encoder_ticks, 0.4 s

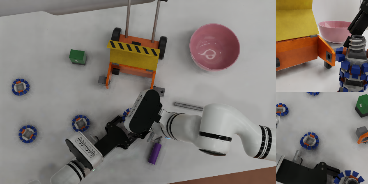R joints 34 103 -136 -105 33 66 19, 303 -12 103, 29 39 -87, 81 -58 0, 58. L joints -9 -119 136 36 12 41 -24, 307 8 15, 53 -75 -39, -82 -58 1, 47. Camera 152 9 975, 25 -4 -97, -15 -99 0
2436,3218,503,857,2423,2801,2270,58,1947,695,3600,2453,2181,2517,1777,47

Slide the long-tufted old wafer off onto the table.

2452,3237,504,893,2419,2788,2265,54,1947,695,3600,2453,2181,2517,1777,1
